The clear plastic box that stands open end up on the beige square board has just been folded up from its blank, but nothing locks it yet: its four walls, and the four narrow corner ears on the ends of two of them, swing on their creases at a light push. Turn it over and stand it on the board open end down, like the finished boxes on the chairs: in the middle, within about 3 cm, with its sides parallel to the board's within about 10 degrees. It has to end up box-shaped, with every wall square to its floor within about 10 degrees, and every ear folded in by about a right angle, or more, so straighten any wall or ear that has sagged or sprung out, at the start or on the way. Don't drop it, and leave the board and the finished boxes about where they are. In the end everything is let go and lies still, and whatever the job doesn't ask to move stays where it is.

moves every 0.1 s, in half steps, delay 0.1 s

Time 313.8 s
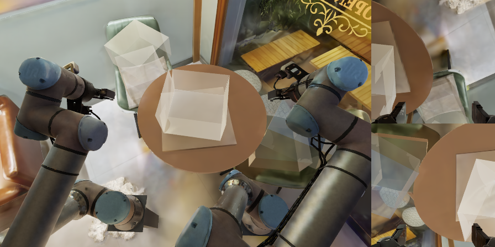C560 R585650368501589545400500502088 L412650371502589546400500505088

R308530580485506496500
R296532586485506496500
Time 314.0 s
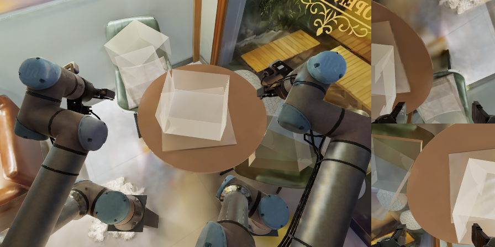C560 R576652372502590543400500503088 L412650371502589546400500505088

R289536588485506496500
R285538588484506498500
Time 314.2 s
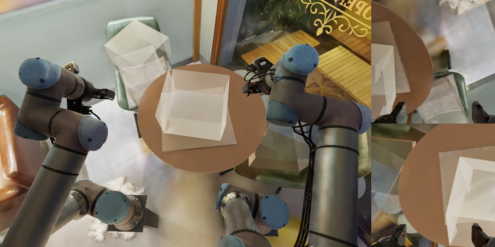C560 R564654377503592539400501504088 L412650371502589546400500505088

R284542589482506497500
R282544588482508497500
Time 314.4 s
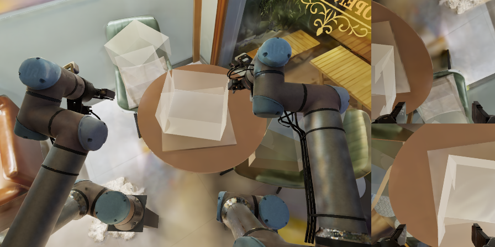C560 R552656382504593536400502506088 L412650371502589546400500505088

R285548588481508495500
R285552588480508497500
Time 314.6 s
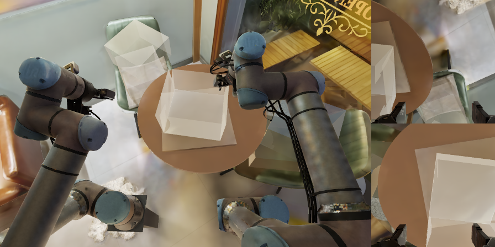C560 R539659388505594532400502507088 L412650371502589546400500505088

R286556586478508496500
R287560584478508496500
